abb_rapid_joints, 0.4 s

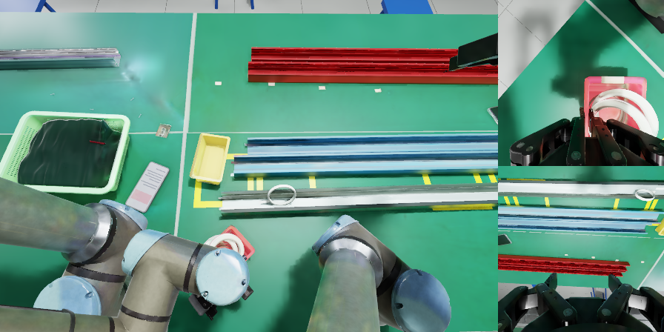R joints 45 -128 110 -96 -71 -42, 375 -387 440, 50 -2 -87, -2 100 -4, 88. L joints -15 -106 149 -134 -91 -57, 55 34 51, -1 0 -100, 74 67 0, 8. Camera 71 2 747, 38 -2 -93, -2 -100 2
T_ROB_R: MoveAbsJ [45.1,-127.5,110.1,-96.4,-70.6,-41.8], vmax, fine, tool0;
T_ROB_R: g_MoveTo 87.6;
T_ROB_L: MoveAbsJ [-15.4,-105.8,148.9,-134.0,-90.6,-57.1], vmax, fine, tool0;
T_ROB_L: g_MoveTo 7.9;

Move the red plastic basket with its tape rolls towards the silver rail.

T_ROB_L: MoveAbsJ [-15.4,-104.8,149.3,-135.3,-90.6,-57.1], vmax, fine, tool0;
T_ROB_L: g_MoveTo 24.1;
